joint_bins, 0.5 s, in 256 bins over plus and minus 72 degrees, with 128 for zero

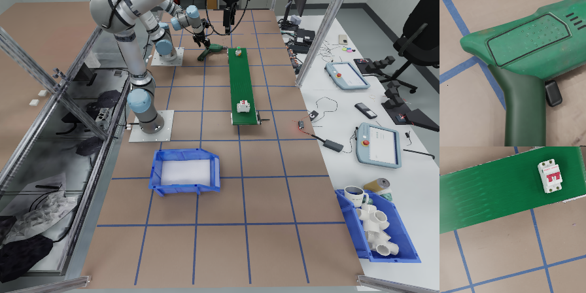R joints 97 -85 63 -68 -91 22, 481 -186 485, 0 0 -100, -26 -97 1, 89. L joints -78 -71 -153 -33 105 -47, 306 364 82, 14 28 -95, 86 -50 -2, 72. Camera 432 -1055 914, 0 50 -87, 100 -1 -1

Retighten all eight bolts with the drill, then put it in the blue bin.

128 128 128 128 128 128 255 130 108 122 154 128 130 205
